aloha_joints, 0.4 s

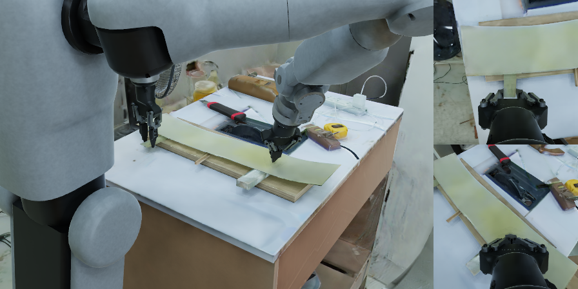R joints 39 34 -109 111 90 -25 5, 460 -191 44, 34 34 -88, 71 -70 1, 0. L joints 148 49 -82 -110 -161 24 -55, 375 145 25, 1 0 -100, -15 -99 0, 31. Camera -416 -642 597, 72 51 -47, 58 -81 1
[2.578, 0.855, -1.436, -1.918, -2.813, 0.420, -0.962, 0.30, 0.686, 0.590, -1.907, 1.929, 1.566, -0.441, 0.083, 0.00]

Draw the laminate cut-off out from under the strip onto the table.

[2.605, 0.762, -1.441, -2.087, -2.768, 0.333, -1.021, 0.17, 0.718, 0.615, -1.956, 1.928, 1.589, -0.418, 0.082, 0.00]
